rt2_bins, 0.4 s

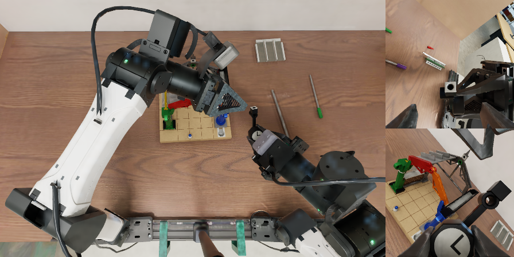R 216 -112 301, 77 53 -36, 64 -60 47, 30. L 274 -60 356, -15 -91 -38, -73 -15 66, 53. Camera 62 32 784, 33 -1 -94, 0 -100 0

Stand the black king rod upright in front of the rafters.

0 128 128 127 127 129 128 255 126 115 123 128 129 129 112
